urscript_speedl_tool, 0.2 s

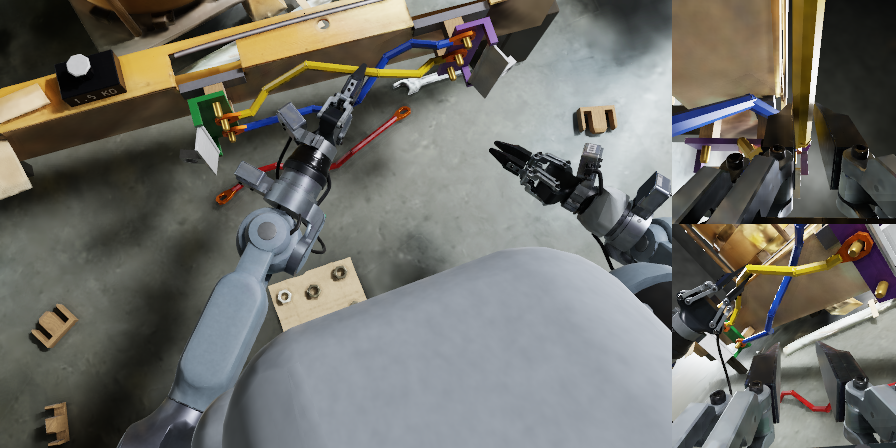R 258 921 284, -83 6 55, 47 59 66, 25. L 39 862 387, 47 0 88, -1 -100 1, 14. Camera 1206, 0 98 17, 100 0 0

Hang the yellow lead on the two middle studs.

speedl(in_tool([0.000, 0.000, 0.000, 0.00, 0.00, 0.00]), a=5) # right
rq_move(192) # right
speedl(in_tool([-0.001, 0.001, -0.001, 0.00, 0.00, 0.00]), a=5) # left
rq_move(170) # left
